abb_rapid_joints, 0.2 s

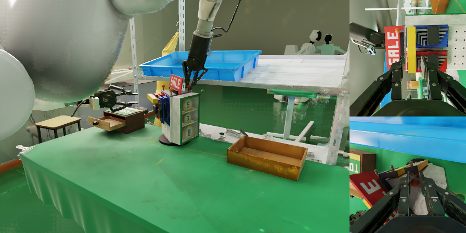R joints 143 -75 -116 54 -50 -67 118, 517 -45 249, 19 32 -93, 8 -95 -31, 16. L joints -38 34 58 -49 -9 84 150, 342 126 208, 53 -85 0, 0 0 -100, 32. Camera -435 -534 422, 82 49 -28, 51 -86 0
T_ROB_R: MoveAbsJ [142.9,-75.0,-116.1,53.7,-50.4,-67.2,117.7], vmax, fine, tool0;
T_ROB_R: g_MoveTo 16.1;
T_ROB_L: MoveAbsJ [-38.3,33.6,58.0,-48.9,-9.0,84.0,149.7], vmax, fine, tool0;
T_ROB_L: g_MoveTo 32.0;

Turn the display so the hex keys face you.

T_ROB_R: MoveAbsJ [141.9,-76.0,-113.9,53.4,-51.8,-65.9,119.2], vmax, fine, tool0;
T_ROB_R: g_MoveTo 15.4;
T_ROB_L: MoveAbsJ [-38.3,33.4,57.9,-49.2,-9.1,83.8,149.7], vmax, fine, tool0;
T_ROB_L: g_MoveTo 33.4;
